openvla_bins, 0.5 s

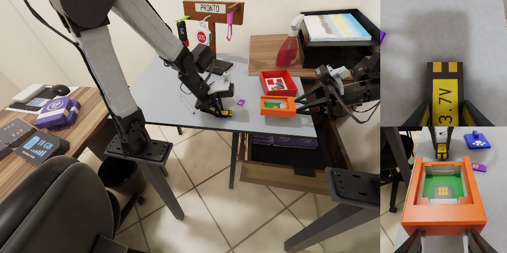R 334 -63 520, -82 19 54, 25 -73 64, 40. L 106 -56 617, 65 61 45, -25 74 -63, 29. Camera 438, -14 -67 -73

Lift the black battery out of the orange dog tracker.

128 128 128 127 128 128 0 128 128 129 127 126 127 120
